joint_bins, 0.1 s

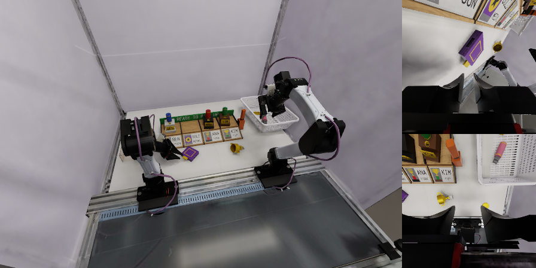R joints -5 57 68 -67 -3 -4, 210 -318 229, 56 0 -83, 1 -100 0, 70. L joints 5 77 27 -29 51 -18, 175 184 54, 19 -75 -63, 22 -59 77, 25. Camera -432 176 756, 72 -14 -68, -19 -98 0

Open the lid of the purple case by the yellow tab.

128 128 128 128 128 128 201 128 131 128 129 128 128 68
